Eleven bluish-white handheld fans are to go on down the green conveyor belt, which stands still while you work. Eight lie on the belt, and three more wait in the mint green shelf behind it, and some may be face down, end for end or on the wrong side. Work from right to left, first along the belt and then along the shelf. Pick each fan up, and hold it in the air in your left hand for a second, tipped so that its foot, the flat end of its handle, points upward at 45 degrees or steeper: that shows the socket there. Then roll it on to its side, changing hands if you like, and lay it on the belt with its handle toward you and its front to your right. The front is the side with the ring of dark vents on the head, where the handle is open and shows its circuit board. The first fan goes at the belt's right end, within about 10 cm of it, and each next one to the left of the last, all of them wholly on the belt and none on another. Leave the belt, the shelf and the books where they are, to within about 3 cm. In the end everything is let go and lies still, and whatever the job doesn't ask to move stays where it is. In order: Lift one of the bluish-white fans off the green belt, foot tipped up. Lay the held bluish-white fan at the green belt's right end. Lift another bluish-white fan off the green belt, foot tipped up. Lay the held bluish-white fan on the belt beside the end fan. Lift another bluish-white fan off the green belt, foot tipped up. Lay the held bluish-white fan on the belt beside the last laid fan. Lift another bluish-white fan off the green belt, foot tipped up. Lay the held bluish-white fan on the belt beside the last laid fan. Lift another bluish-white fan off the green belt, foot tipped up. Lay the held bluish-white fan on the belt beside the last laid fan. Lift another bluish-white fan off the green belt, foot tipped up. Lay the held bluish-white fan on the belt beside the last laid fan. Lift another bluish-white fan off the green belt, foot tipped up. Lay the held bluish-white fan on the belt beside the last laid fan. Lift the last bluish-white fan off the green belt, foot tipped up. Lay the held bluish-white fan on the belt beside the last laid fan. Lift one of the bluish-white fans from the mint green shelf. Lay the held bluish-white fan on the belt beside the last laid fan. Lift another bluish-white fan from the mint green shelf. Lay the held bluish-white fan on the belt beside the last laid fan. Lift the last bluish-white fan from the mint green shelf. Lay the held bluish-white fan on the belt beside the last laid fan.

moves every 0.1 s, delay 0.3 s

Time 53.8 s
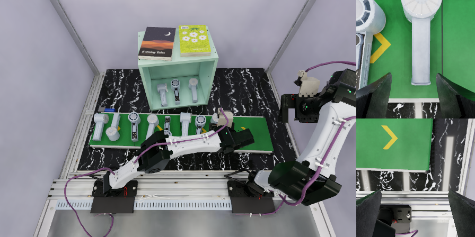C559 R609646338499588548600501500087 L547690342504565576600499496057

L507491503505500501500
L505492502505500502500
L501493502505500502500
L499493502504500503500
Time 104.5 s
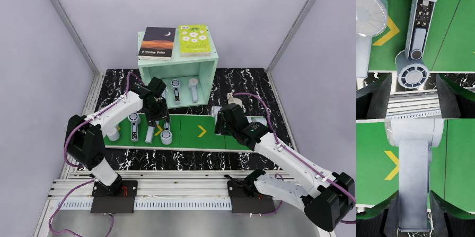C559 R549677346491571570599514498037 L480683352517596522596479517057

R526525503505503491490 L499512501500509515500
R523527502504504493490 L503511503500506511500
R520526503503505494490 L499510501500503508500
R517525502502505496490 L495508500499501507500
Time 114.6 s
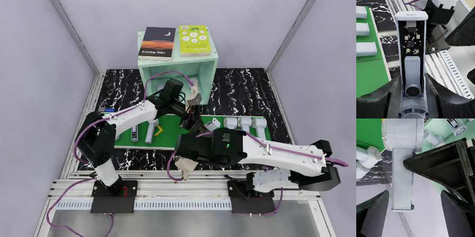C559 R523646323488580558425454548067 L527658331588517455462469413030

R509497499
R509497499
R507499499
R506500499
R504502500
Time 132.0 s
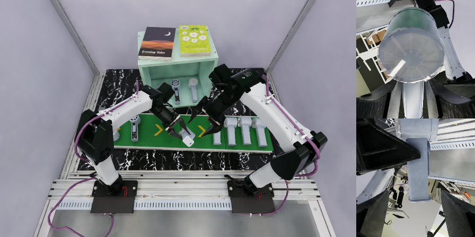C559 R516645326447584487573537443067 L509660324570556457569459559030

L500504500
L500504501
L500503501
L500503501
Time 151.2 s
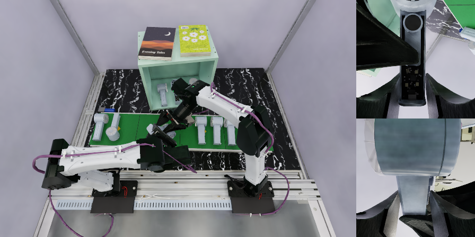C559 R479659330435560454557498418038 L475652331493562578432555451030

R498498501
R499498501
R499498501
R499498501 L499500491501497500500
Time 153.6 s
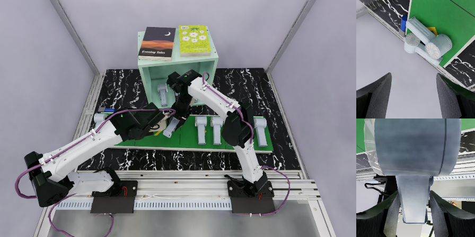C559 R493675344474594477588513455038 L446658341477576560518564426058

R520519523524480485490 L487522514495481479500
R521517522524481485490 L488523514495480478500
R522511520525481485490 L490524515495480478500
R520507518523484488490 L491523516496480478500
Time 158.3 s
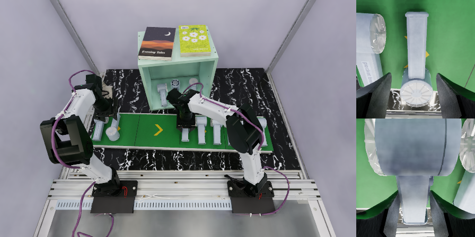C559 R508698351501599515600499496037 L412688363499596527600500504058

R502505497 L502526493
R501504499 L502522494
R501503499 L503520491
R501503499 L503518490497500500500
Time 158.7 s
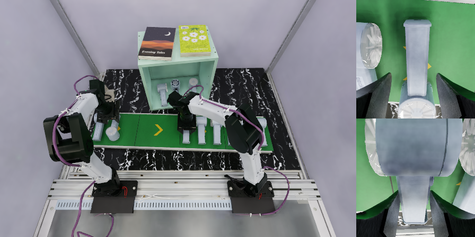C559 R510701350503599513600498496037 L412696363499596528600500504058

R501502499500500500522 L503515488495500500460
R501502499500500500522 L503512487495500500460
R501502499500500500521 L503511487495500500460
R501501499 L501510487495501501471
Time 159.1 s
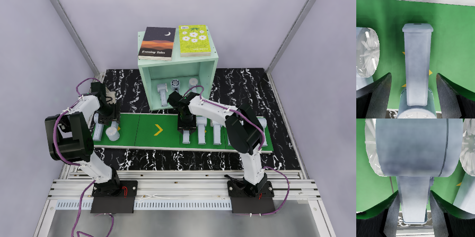C559 R510701350502599513600498496037 L412700363499596528600500504053

R501499499 L501510487495501501471
R501498499 L501510487495501501471
R505490493497499498500 L504500480492501499490
R509481488495499496500 L506490474490502498490
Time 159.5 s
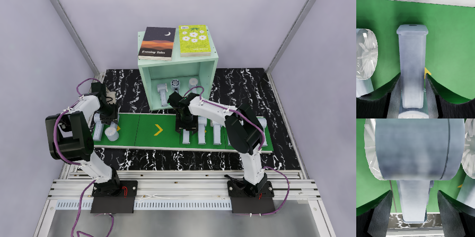C559 R510702350502599514600499496058 L412700363499596528600499504030

R507462485493498498500 L510470473492505497490
R501443486493497502500 L514451474496508496490
R490435487493497509500 L519449480504512495490
R486435484492496513500 L522453491513514495490
R487444481490496514500 L523465496516515495490
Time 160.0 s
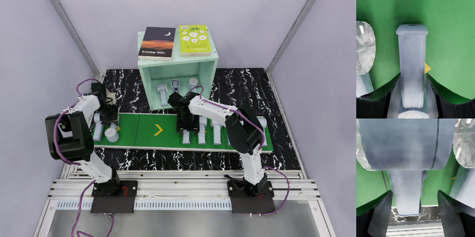C559 R511699347505599509600496497058 L413699359501597523600498503030

R485449479489496515508 L529480488513517493490
R483450478488496517508 L533491480512519492490
R486456481490497516506 L530493482511517493490
R485453481490498517500 L532489483513518492490
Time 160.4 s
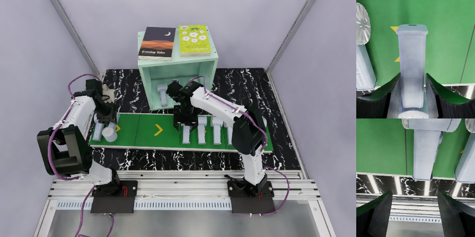C559 R506683345493600504600507500059 L417687356506595531600495494030

R484450481490499518500 L533486485515519492490
R485450483491499517500 L531488486514518492490
R483447482491499518500 L533488483513519491490
R484445481490499518500 L533488484513519491490
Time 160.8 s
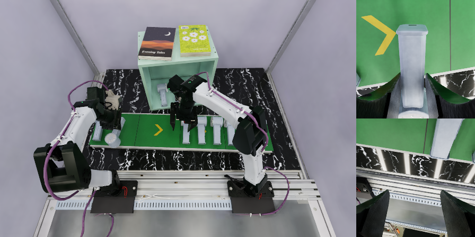C559 R501674341480598494598521500066 L425687348517592535597490480030

R485447482491500517500 L532489485512519491490
R484445485492500518500 L536488482514521490490
R484447486492501518500 L539486480515523489490
R485457490496501515500 L543485478516525487490
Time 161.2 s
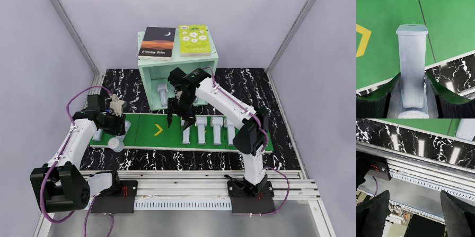C559 R496662338465593487594535500066 L432686342528587540593487465030

R488471495499501511500 L544483479517527486490
R494484492499501506500 L544481481518527486490
R497488490499500504500 L544481482517528486490
R498488491500500504500 L544479483518528486490
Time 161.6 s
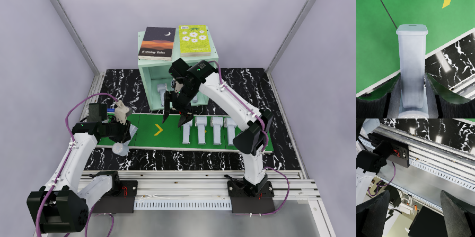C559 R491651336452586485588548499066 L441684335542580544584485447030

R498488492500500504500 L544478485518528485490
R497488493500499504500 L543477487519528485490
R496489494500499504500 L543475488519528485490
R496489494500499504500 L542473489519528485490
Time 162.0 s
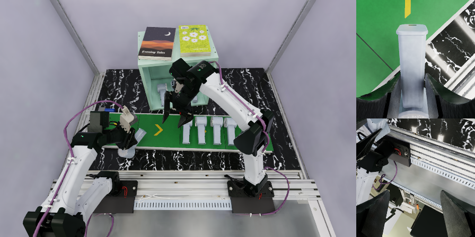C559 R491651335452586484587549497066 L451680329559569542568486428030

R496489494500499504500 L541471490519528484490
R496489495500499503500 L540471490519528484490
R497490495500500503500 L539470491519528484490
R498492498 L537470491519528484490
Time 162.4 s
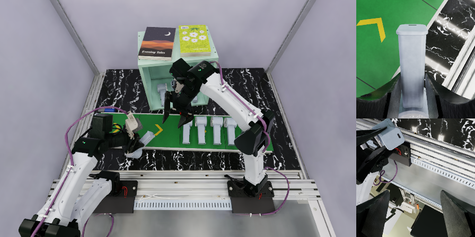C559 R491650335451586484587549497066 L461676325574557535548490413030

R499494499 L534470492518527485490
R500497501 L531471493517525485490
L529472493516524486490
L529469494516524485490
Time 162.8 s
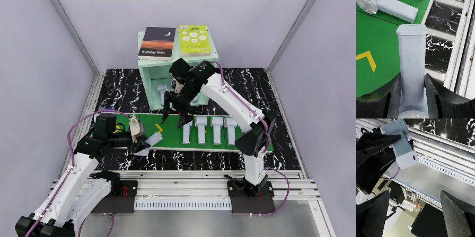C559 R491648333449585483586551497066 L470671323586545524528499404030

L528468495517524485490
L525467495516522486490
L522466497516520486490
L519465497515517487490
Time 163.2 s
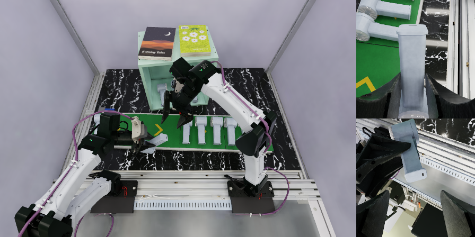C559 R491648333449584484586551497066 L476668322593536512511505401030

L518464497515516487490
L517466497513515488490
L516468496512514489490
L514472498509513491490
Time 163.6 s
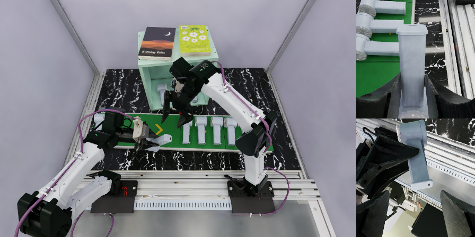C559 R491647333449584484586552497066 L481666322596529501498510401030

L513474498507511492490
L511476498506510493490
L509479495505508494490
L507479494505507493490
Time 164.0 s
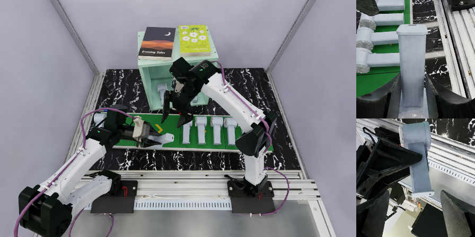C559 R491647333449584484586552497066 L484663323597526496492515401030

L506479493505507493490
L506479494505507494490
L506479494505507494490
L505481494505506494490
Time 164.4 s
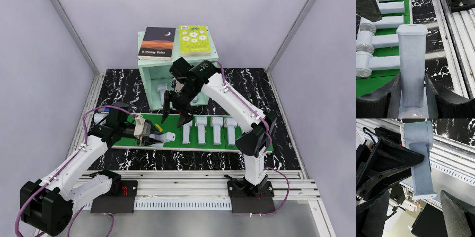C559 R490647333449584484586552497066 L485663324596526494490515402030

L503489494502504496490
L501496495500502498490
L501498498
hold
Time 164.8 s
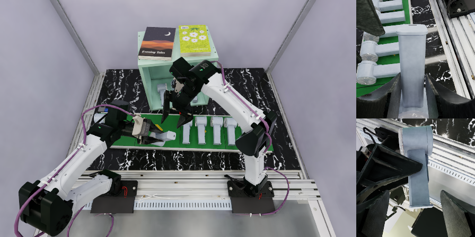C559 R490647333449584484586552497066 L486658323597522491486519403030

hold
hold
hold
hold
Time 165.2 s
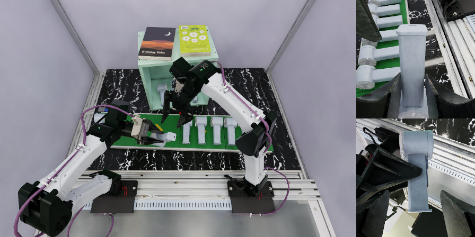C559 R490647333449584484586552497066 L486657322597520489485520403030

L499502501
L499502500
L499502500
L499502500
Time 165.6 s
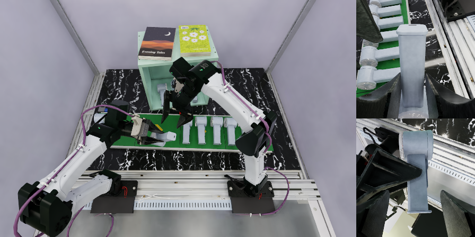C559 R490647333449584484586552497066 L486657322597520489485521403030

L499503501
L499503501
L499503501
R494503498502501502500 L499503501
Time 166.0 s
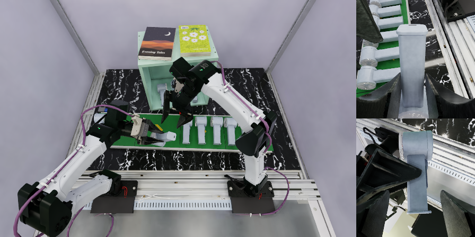C559 R490647333449584484586552497066 L486657322597520489485521403030

R489505496504502504500 L499503501
R489510485503502504500 L499503501
R491509473503501504500 L499503501
R493503470502500503500 L499503500
R495499472502500503500 L500503500
R495499475
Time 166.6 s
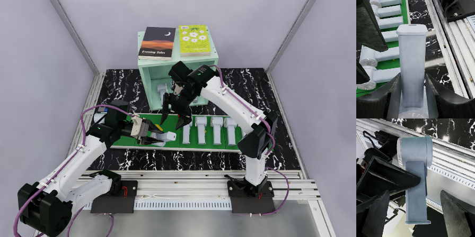C559 R489652332448584485585552497066 L486657322597520489485521403030

R498504479 L500501502
R500503485 L500501502
R500501487500500500500
R502500489500499500460
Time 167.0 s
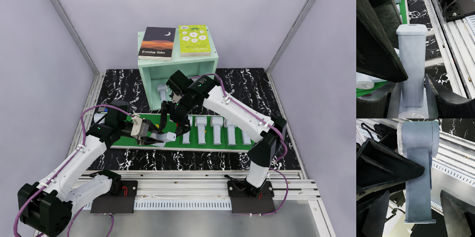C559 R487652324446583486584554498066 L486657322597520489485519403030

R503500490500498499460
R504501491500499499460
R500497492499499502463
R500497492499499502463
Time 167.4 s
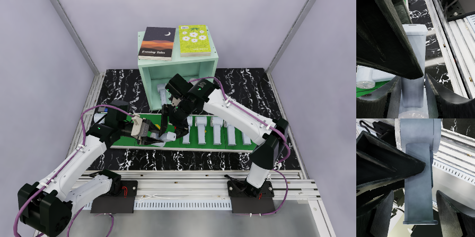C559 R487653322447584486585553498046 L486657322597520489485520403030

R500497492499499502463
R500497492 L500501500500500500529
R500497492 L500500500501500500529
R500496493 L500499501501500500528
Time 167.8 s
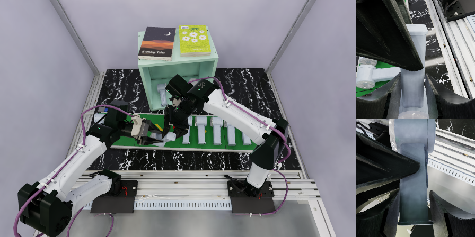C559 R488654321448584486585552498037 L486657322597520489485520403030

R499495496
R499495499
R499497500
R499498501
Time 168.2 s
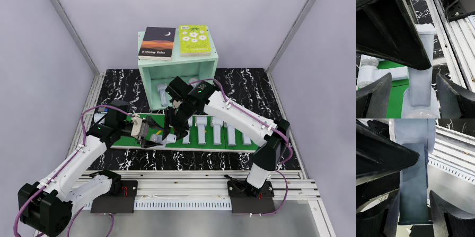C559 R488654320448584485585552498037 L486657323597520490485521403058

L495500494498502500500
L490498489497504500500
L486493488497504500500
L484485488498504498500
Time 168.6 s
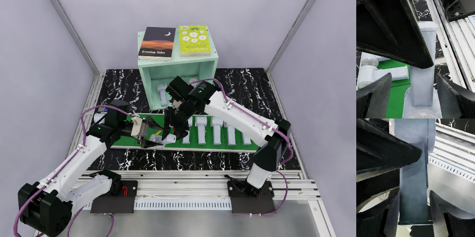C559 R488653319447583485585553498037 L486657322597520489485521403058

R499503510506503498490 L483480487499504497500
R497507518512506497490 L481480484499504496500
R496513525519509494490 L476482489497501498500
R496517528524510492490 L471482493497498499500
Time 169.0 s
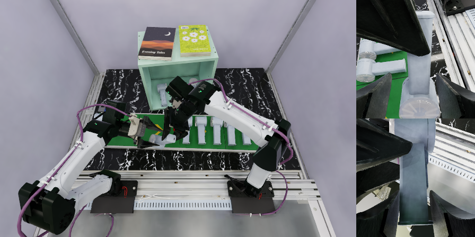C559 R488653319447583484584553498037 L482657322597523490485520403058

R498520527526511490490 L469489501494493500500
R499521527527511490490 L468496505493488501500
R500516525523510492490 L478499502494490501500
R500514526523510492490 L477503506494488503500
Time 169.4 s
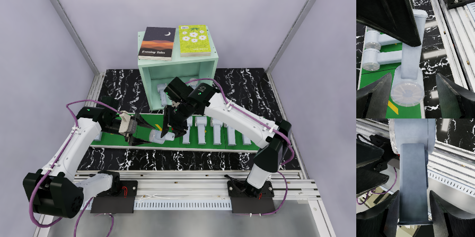C559 R487656323449586499586551501037 L473655325596526493488519403058

R499512526524510492490 L474508511492486504500
R500511524522509493490 L476508511492486504500
R500512524523510492490 L471512513490483504500
R501512526525511492490 L470515513488482504500
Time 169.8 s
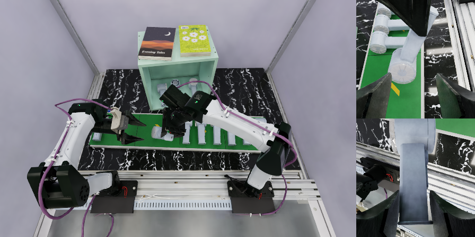C559 R486660327456588517590544504037 L465656329596528504500516401058

R501508525522510493490 L475514510490485503500
R501509525524511493490 L472516511489483504500
R501508528526511492490 L470518512488481504500
R502508525523511493490 L476515509489484503500
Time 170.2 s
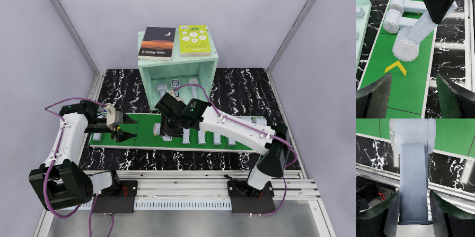C559 R485665330463587533593536507037 L455658334592533520517511402058

R503509525525511492490 L472516511489482503500
R502510527527512491490 L470516513489480504500
R504509526523511492490 L476513510491484503500
R503511526525512491490 L471514511491481504500
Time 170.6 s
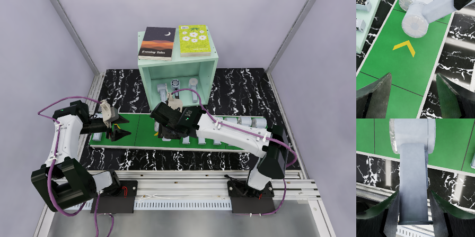C559 R485667333469582548595531508037 L446663338586539532533505406058

R503514528527513490490 L468514513491479504500
R504520528531514487490 L462517514489475505500
R504523527532514485490 L458518516489473506500
R504522527533515485490 L459517517489472506500
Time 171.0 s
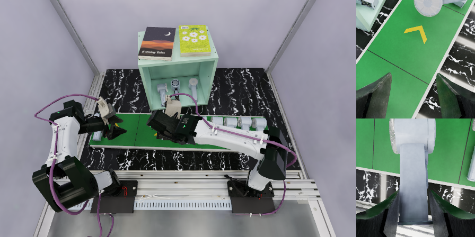C559 R484668335475574563596526508037 L438667342578546542548499412058

R506517529534516485490 L458517517489472507500
R507514528535515486490 L457517517489471507500
R508514525534515485490 L456516517489471507500
R510518520529513487490 L458517516490472506500
